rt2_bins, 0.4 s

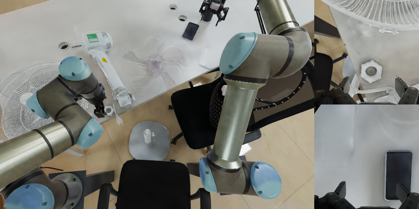R 837 -399 121, 0 0 -100, 49 87 0, 87. L 360 204 81, 0 0 -100, 100 4 0, 80. Camera 92 2 767, 35 -7 -93, -9 -100 4

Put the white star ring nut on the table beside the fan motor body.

0 128 128 128 128 128 128 0 129 128 107 128 128 128 22
